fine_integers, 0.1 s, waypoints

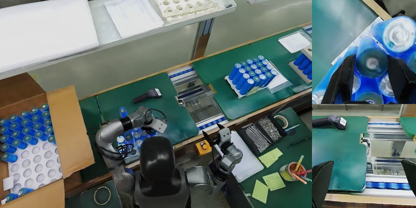R 238 -275 156, 88 38 -28, 38 -92 -3, 82. L 250 19 147, -15 -21 -97, -83 56 1, 37. Camera -89 18 1059, 48 -2 -88, -7 -100 -1
23828,-27475,15628,-22859,-4256,-17005,8180,25030,1922,14654,13699,-25572,1683,3744

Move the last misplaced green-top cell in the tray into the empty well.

23830,-27485,15637,-22862,-4253,-17008,8180,24994,1898,15866,13860,-25543,1627,2172
